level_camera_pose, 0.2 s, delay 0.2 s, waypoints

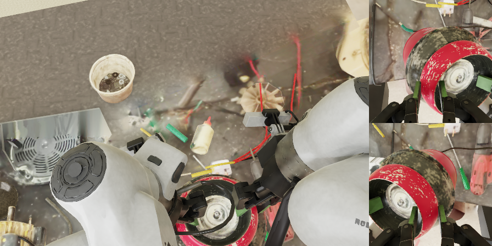R 116 759 235, -33 94 -9, 91 34 24, 32. L -3 761 208, 32 94 10, 91 -33 26, 28. Camera 973, 0 88 47, 100 0 0
R529690309467594491591534524032 L499690302532594510591467526028

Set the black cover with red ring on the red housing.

R529692310468594490591534525054 L500691303533594508591466524054
